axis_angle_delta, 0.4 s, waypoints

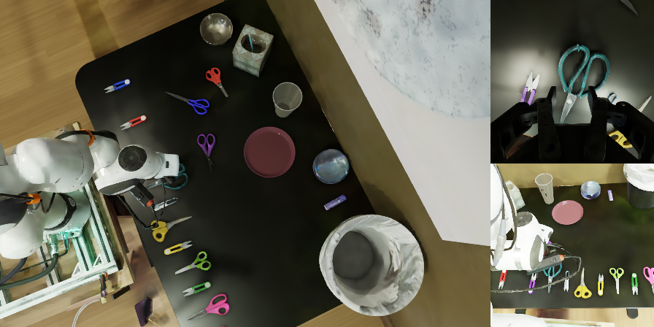R 343 6 86, 2 0 -100, 37 -93 0, 48. Camera 559 -240 1414, 4 12 -99, 93 -37 -1

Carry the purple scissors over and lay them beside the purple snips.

position: 13.2 0.4 -1.6; rotation: -0.02 0.02 1.00 49.1; gripper: 5.3
